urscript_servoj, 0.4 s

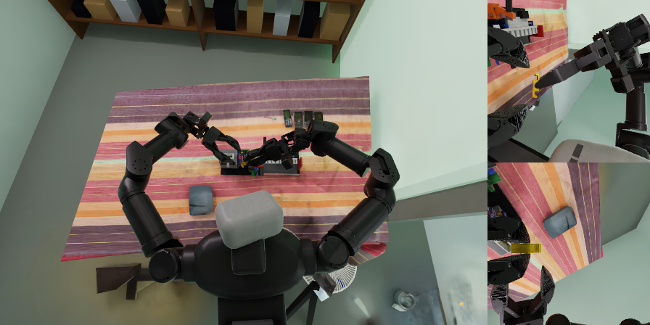R joints 98 -127 -81 -95 -17 -41 40, 377 -15 294, -17 84 -51, 51 52 69, 16. L joints 87 147 56 -67 85 -20 -85, 403 30 302, -58 -77 -27, -82 54 20, 57. Camera 66 0 1286, 30 0 -96, -5 -100 -2
servoj([1.7038, -2.2085, -1.4217, -1.6502, -0.2967, -0.7242, 0.6973]) # right
rq_move(211) # right
servoj([1.5215, 2.5719, 0.9813, -1.1739, 1.4814, -0.3435, -1.4855]) # left
rq_move(98) # left

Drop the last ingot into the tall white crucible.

rq_move(255) # right
servoj([1.5281, 2.5744, 0.9886, -1.1362, 1.4929, -0.3444, -1.5188]) # left
rq_move(95) # left
